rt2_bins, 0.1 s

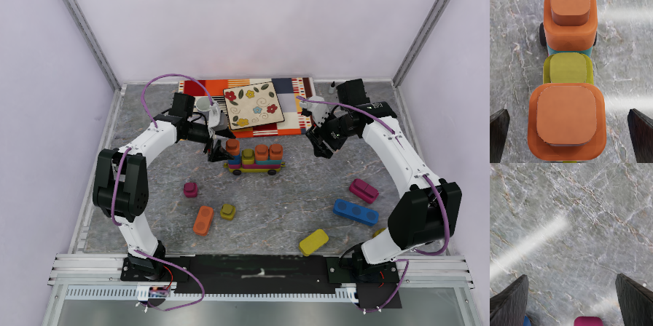R 328 -192 174, 32 45 -84, 82 -58 1, 57. L 352 78 138, -1 -94 -35, -100 1 0, 76. Camera -167 8 951, 49 3 -87, 1 -100 -3

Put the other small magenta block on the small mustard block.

0 115 108 125 121 131 117 86 128 128 136 127 122 128 31
